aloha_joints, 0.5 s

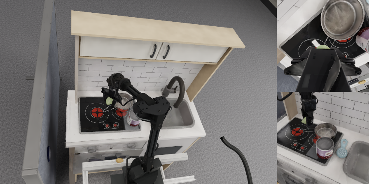R joints 17 17 13 0 58 50, 322 100 75, 1 1 -100, -57 -82 -1, 31. Camera -209 240 848, 58 -28 -77, -14 -96 24
[0.288, 0.300, 0.218, 0.003, 1.020, 0.877, 0.60]

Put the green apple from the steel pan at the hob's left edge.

[0.520, 0.315, 0.247, -0.012, 0.984, 1.089, 0.35]
